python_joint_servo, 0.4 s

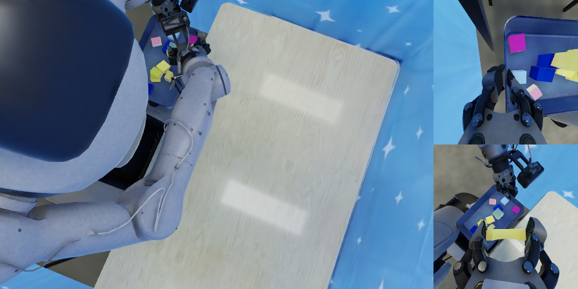R joints -35 -110 -13 -64 -47 -38 28, 51 318 91, -53 55 -65, 73 69 0, 84. L joints 148 -79 -115 -86 76 -35 6, -27 424 -61, 53 -13 -84, -1 -99 14, 2. Camera 308 -59 1103, -6 15 -99, 92 39 0
right.servo_j([-0.604, -1.920, -0.233, -1.120, -0.815, -0.668, 0.483])
right.gripper.move(0.084)
left.servo_j([2.579, -1.377, -2.012, -1.506, 1.325, -0.616, 0.113])
left.gripper.move(0.002)

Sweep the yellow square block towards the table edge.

right.servo_j([-0.561, -1.882, -0.131, -1.272, -0.707, -0.651, 0.649])
right.gripper.move(0.044)
left.servo_j([2.747, -1.414, -2.087, -1.710, 1.239, -0.648, 0.042])
left.gripper.move(0.000)
